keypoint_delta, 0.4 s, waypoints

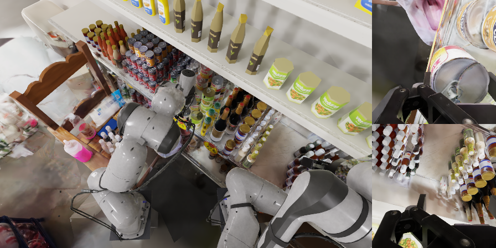R 438 611 181, 20 88 43, -94 5 34, 89. L 2 1084 674, -6 100 -6, 43 8 90, 77. Camera 1275, 1 88 48, 100 -1 0

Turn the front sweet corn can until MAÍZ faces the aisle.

R500500500500500501500500500 L501500504482497463517503535
